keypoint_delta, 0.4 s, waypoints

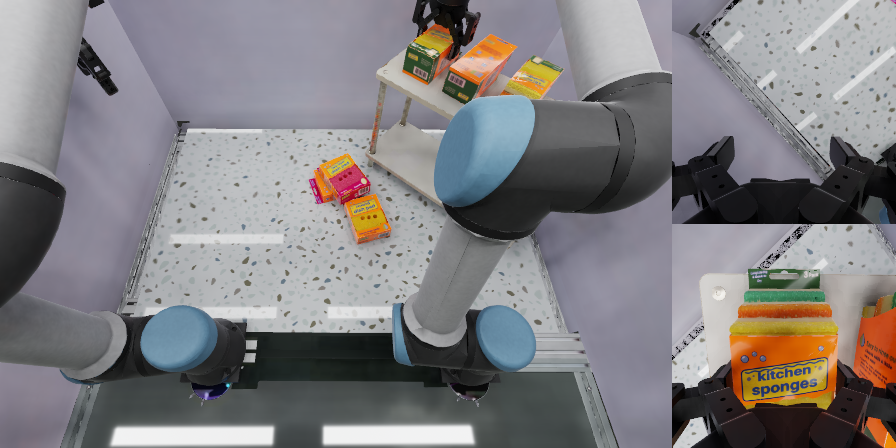R 235 459 718, 0 100 0, 75 0 -66, 76. L -476 435 567, 1 100 1, 75 0 -66, 85. Camera 852, 0 88 48, 100 0 0

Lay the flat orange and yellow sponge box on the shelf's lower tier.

R481488478489499500511500499 L500500500
